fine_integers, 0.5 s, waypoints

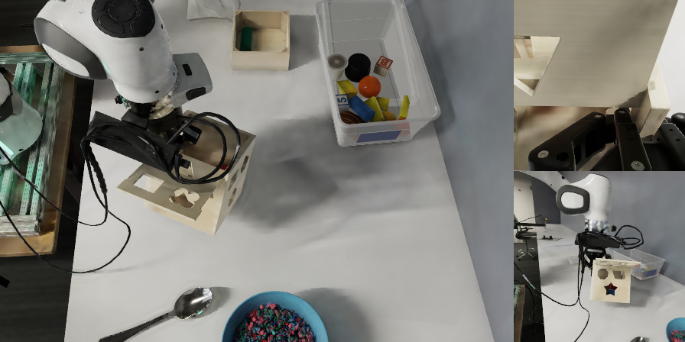R 406 -197 142, 0 7 -100, -90 43 3, 11. Camera 530 -640 884, 3 46 -89, 100 -7 0
40635,-19660,14151,-16500,26280,962,1135

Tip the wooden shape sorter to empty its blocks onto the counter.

39595,-15318,14979,-20207,27496,-3689,19
